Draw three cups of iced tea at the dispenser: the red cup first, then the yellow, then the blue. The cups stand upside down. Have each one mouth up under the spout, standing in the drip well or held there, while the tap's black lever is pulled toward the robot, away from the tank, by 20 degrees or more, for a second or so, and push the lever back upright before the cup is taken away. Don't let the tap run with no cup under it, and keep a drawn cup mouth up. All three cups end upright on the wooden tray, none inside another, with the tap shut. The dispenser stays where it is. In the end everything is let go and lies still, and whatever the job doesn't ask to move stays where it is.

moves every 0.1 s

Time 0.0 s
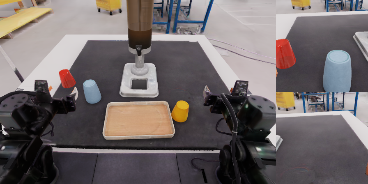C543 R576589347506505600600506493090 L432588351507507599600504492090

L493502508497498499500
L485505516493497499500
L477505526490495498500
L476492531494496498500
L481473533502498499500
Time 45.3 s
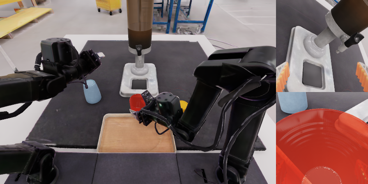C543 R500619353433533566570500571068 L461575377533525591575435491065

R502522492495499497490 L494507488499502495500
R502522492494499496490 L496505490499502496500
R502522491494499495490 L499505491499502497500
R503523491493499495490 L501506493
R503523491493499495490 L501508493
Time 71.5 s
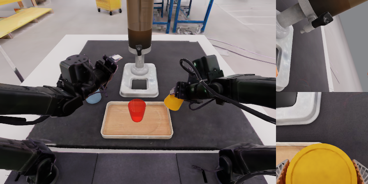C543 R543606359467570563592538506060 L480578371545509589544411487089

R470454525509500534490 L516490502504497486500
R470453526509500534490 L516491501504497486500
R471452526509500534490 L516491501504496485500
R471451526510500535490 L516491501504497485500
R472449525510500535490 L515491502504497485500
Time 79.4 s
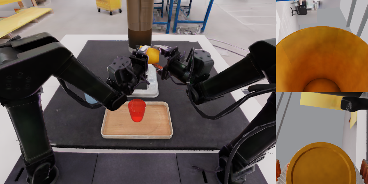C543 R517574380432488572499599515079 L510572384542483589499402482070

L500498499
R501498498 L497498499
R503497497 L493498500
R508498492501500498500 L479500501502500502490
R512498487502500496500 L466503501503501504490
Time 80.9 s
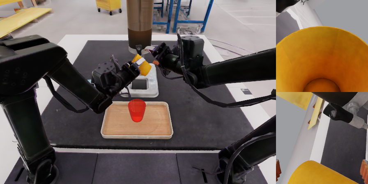C543 R514576384437515577546586521079 L503582383559491580541418461070

R495496519507508475500 L502536497508506528490
R495499520506508475500 L502538498508506529490
R495502521505508474500 L502540501507506529490
R495506522504509474500 L502540503507506529490
R495507521504509474500 L502537507507507529490
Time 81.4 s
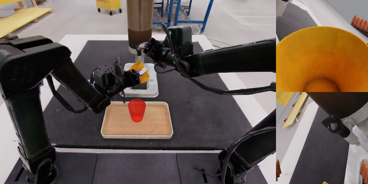C543 R510574390449526582572566523079 L504593383566504575563443447070

R495506521504509474500 L504534510508507528490
R496505520504508474500 L505530514508507528490
R496503521504508474500 L505531515508507528490
R496503520505509474500 L504533515508507528490
R495503520505509474500 L503535515508506528490
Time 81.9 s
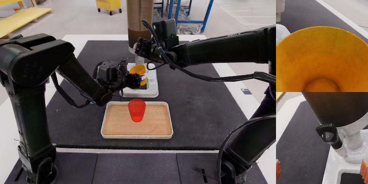C543 R507575396463535586589540521079 L505600389568516571572472437070

R496504519505509474500 L502536516507506528490
R497503519504509474500 L502534515507506528490
R500501515504507480500 L501527511504505521490
R501501512503506484500 L501525510502503514490
R501501510502506488500 L500525510500502509490
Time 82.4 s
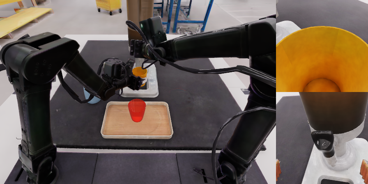C543 R506576400477539589597517518079 L506608394567528569572496431070

R498500510502505490500 L500524511499501506490
R496499509502504492500 L500520510499501504490
R497500508502504493500 L500515509
R497500508502504493500 L501514509500501502490
R497500508502504494500 L501514509
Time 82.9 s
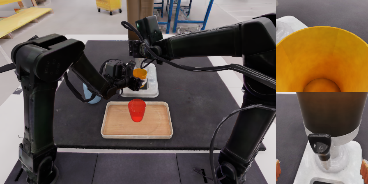C543 R505576401482539590598508516079 L506612397567530568572499430070

R496499508502503494500 L501515509
R496499507502503495500 L501513507499500502490
R497499507502503496500 L501510505
R497499506501503497500 L501508503
R496499506501503498500 L501509502
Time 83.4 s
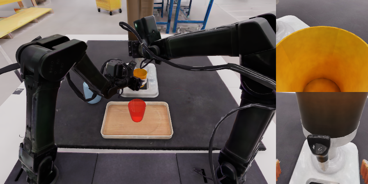C543 R505576402485539591599504515079 L506613399566530568571501430070

R496499505 L501510501
R497501504 L500509501
R500501502 L500508501
L500505501
L500502501
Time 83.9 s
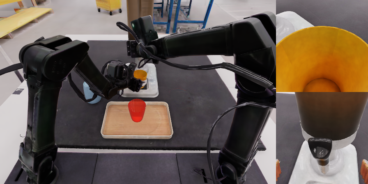C543 R504576403487539591599502513079 L506615399566532568571501430070

hold
hold
hold
hold
R498505510500499501471 L500502512
R497509519500499501471 L500504521
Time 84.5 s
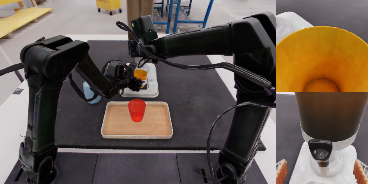C543 R504576403487539591599502513066 L507615400566532568572501430070

R496511524500499501484 L500505525
R497507518 L499505515
R499501517502498502500 L501506509
R498496516503498503500 L502505508
R496495517503498504500 L502505510
